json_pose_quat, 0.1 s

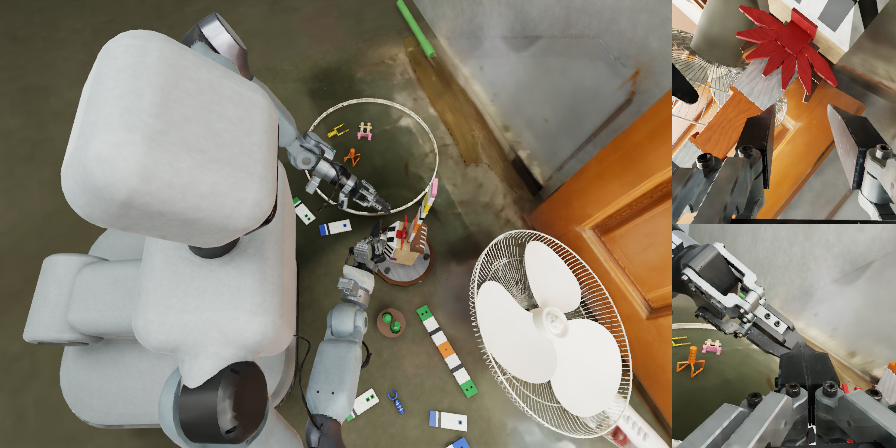R 295 222 290, 36 93 -2, 88 -33 34, 0. L 325 275 259, 82 -47 -34, 16 75 -64, 34. Camera 159 -190 1290, 1 38 -93, 100 -3 0
{"right": {"position": [0.295, 0.222, 0.290], "rotation": [0.291, -0.510, -0.500, -0.637], "gripper": 0.000}, "left": {"position": [0.325, 0.275, 0.259], "rotation": [0.463, -0.094, 0.813, -0.342], "gripper": 0.034}}

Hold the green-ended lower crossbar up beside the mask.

{"right": {"position": [0.328, 0.199, 0.294], "rotation": [0.314, -0.588, -0.392, -0.635]}, "left": {"rotation": [0.463, -0.094, 0.813, -0.341], "gripper": 0.035}}
